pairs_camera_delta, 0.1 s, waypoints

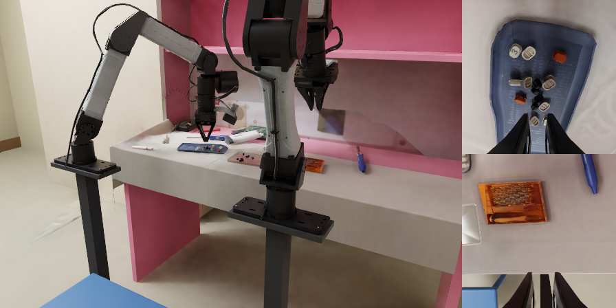R 213 -125 937, 17 81 56, 86 15 -49, 18. L -80 -55 1210, -2 95 32, -2 32 -95, 16. Camera 373, 0 -95 -31

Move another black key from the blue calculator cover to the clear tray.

R: position x=+0 y=+1 z=+0 rotation rx=+0.1 ry=+0.4 rz=+0.0 grip=-1 | L: position x=+0 y=+3 z=+1 rotation rx=-0.6 ry=+0.2 rz=+0.2 grip=-1
